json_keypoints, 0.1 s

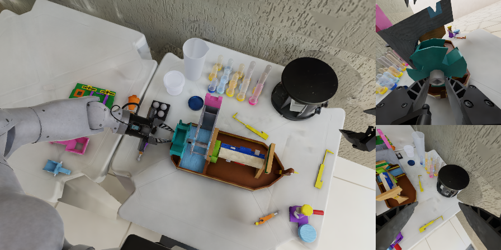R 497 -302 288, 45 42 -79, 81 -57 16, 82. L 365 166 93, 23 -85 -47, -93 -5 -35, 28. Camera 100 12 897, 37 13 -92, 34 -94 0
{"right": {"points": [443.4, -352.2, 382.9, 456.3, -272.6, 280.4, 538.6, -330.8, 296.4]}, "left": {"points": [338.2, 268.4, 149.7, 343.0, 164.6, 84.9, 387.8, 167.3, 101.8]}}

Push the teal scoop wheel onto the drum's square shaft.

{"right": {"points": [443.3, -352.2, 382.8, 456.1, -272.5, 280.2, 538.8, -331.1, 296.3]}, "left": {"points": [338.0, 263.9, 150.5, 356.1, 160.8, 90.8, 374.8, 162.0, 97.9]}}
